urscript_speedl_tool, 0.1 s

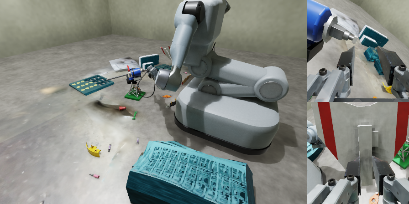R 153 398 1418, -63 37 -68, -59 34 73, 17. L -25 498 1281, -31 8 95, 78 -55 30, 31. Camera 770, 0 54 84, 100 -1 0

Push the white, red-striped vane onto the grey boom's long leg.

speedl(in_tool([-0.018, 0.032, 0.033, -0.10, 0.30, 0.31]), a=5) # right
rq_move(255) # right
speedl(in_tool([-0.054, 0.108, 0.025, -0.08, -0.07, 0.37]), a=5) # left
rq_move(177) # left
